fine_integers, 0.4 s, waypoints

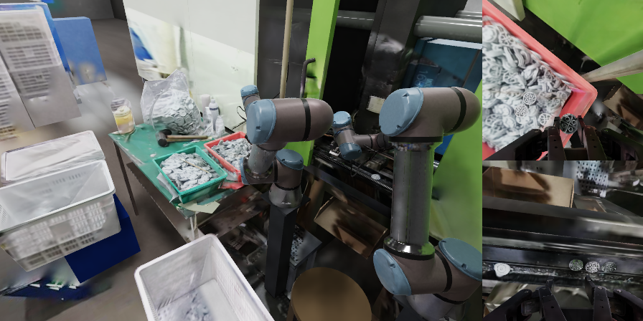R 366 254 108, 54 7 -84, -13 99 0, 50. L 59 539 141, 19 -10 -98, 57 -80 19, 29. Camera -730 -274 823, 52 65 -56, 78 -63 0
36631,25430,10791,-1677,25662,484,5027,5944,53885,14104,28355,9142,2343,2915

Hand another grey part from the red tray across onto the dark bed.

36095,23505,13255,-3260,25522,976,5043,6421,43966,24368,27427,3508,3593,1843
